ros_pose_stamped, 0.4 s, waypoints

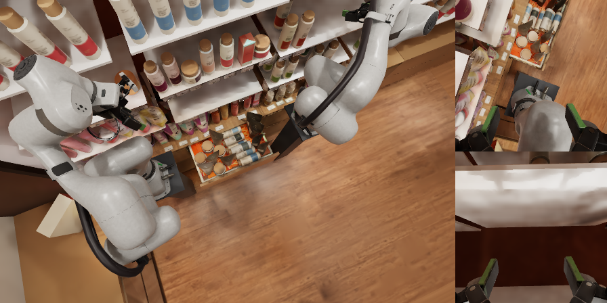R 246 -680 393, 85 0 -53, -1 100 -1, 91. L 86 344 419, -6 -27 -96, -90 -39 17, 91. Camera -318 148 1120, 23 -9 -97, -38 -92 -1
right_pose: {position: {x: 0.2455, y: -0.6802, z: 0.3931}, orientation: {x: -0.007, y: 0.874, z: -0.003, w: 0.485}}
right_gripper: {position: 0.0908}
left_pose: {position: {x: 0.0864, y: 0.3444, z: 0.4192}, orientation: {x: 0.834, y: -0.534, z: 0.050, w: 0.133}}
left_gripper: {position: 0.0905}

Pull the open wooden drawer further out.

left_pose: {position: {x: 0.0697, y: 0.2074, z: 0.3032}, orientation: {x: 0.752, y: -0.646, z: 0.063, w: 0.110}}
